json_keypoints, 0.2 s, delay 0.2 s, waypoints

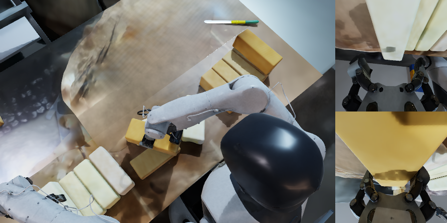R 418 112 182, 16 10 -98, -57 82 -1, 106. L 404 590 239, -19 8 -98, 5 -99 -9, 120. Camera 158 218 1257, 26 -21 -94, -62 -78 0
{"right": {"points": [398.9, 100.4, 299.5, 454.5, 60.4, 182.5, 382.2, 163.7, 180.8]}, "left": {"points": [426.6, 579.6, 356.2, 407.0, 520.1, 232.2, 400.5, 659.1, 245.4]}}

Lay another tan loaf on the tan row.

{"right": {"points": [399.3, 100.7, 301.6, 443.6, 78.0, 184.4, 394.3, 147.8, 183.4]}, "left": {"points": [426.7, 579.3, 355.6, 406.8, 520.0, 231.6, 400.0, 659.3, 245.1]}}
